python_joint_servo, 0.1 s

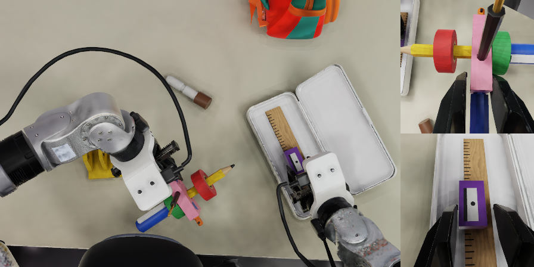R joints -45 -89 86 -19 76 -21 -12, 274 -189 21, 75 35 -56, 44 -90 3, 30. L joints -86 56 -71 -3 -22 -11 -68, 225 12 86, -26 -51 -82, -54 78 -31, 17. Camera 60 -42 913, 28 2 -96, 6 -100 0
right.servo_j([-0.778, -1.560, 1.496, -0.336, 1.326, -0.369, -0.203])
right.gripper.move(0.030)
left.servo_j([-1.500, 0.974, -1.240, -0.052, -0.387, -0.191, -1.181])
left.gripper.move(0.017)

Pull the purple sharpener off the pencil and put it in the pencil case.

right.servo_j([-0.769, -1.703, 1.497, -0.363, 1.217, -0.450, -0.115])
right.gripper.move(0.062)
left.servo_j([-1.475, 0.968, -1.245, 0.093, -0.355, -0.341, -1.231])
left.gripper.move(0.000)
